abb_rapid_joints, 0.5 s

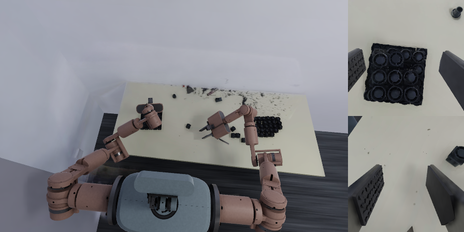R joints -51 71 73 -63 65 105 -96, 443 -198 85, -22 60 -77, 94 34 0, 47. L joints -127 -104 146 -88 4 107 -64, 571 153 169, 50 8 -86, 16 -99 0, 81. Camera -10 -23 1293, 43 2 -90, 8 -100 1
T_ROB_R: MoveAbsJ [-51.1,71.3,73.2,-62.9,65.3,105.3,-96.2], vmax, fine, tool0;
T_ROB_R: g_MoveTo 47.0;
T_ROB_L: MoveAbsJ [-126.8,-103.7,146.1,-88.1,4.4,107.0,-64.3], vmax, fine, tool0;
T_ROB_L: g_MoveTo 81.3;

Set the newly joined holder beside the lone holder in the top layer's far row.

T_ROB_R: MoveAbsJ [-51.1,71.6,73.1,-63.0,65.3,105.3,-96.0], vmax, fine, tool0;
T_ROB_R: g_MoveTo 48.0;
T_ROB_L: MoveAbsJ [-127.1,-103.1,146.7,-88.4,3.6,106.8,-65.2], vmax, fine, tool0;
T_ROB_L: g_MoveTo 82.0;
